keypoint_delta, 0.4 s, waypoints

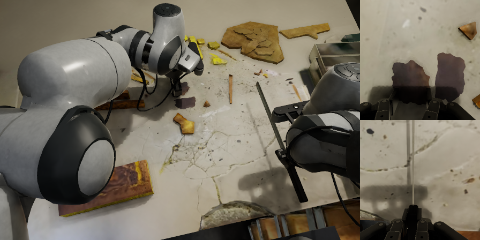R 324 675 183, 4 98 -20, 97 0 23, 17. L -17 760 496, 5 100 -3, 22 -4 -97, 47. Camera 772, 0 90 43, 100 0 0

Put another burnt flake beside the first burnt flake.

R500500500516500504484500496 L504493504487502515491498495
